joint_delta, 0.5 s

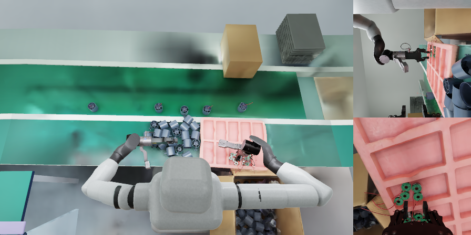R joints -9 85 -29 -124 16 52 40, 221 -338 71, 0 0 -100, 93 -37 0, 31. L joints -9 46 42 -88 81 -55 41, 291 43 173, 1 -100 0, -1 0 -100, 35. Camera 32 29 1347, 32 0 -95, 0 -100 -1

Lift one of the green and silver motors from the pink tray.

R394490596493814590217499 L500500500500500500500499
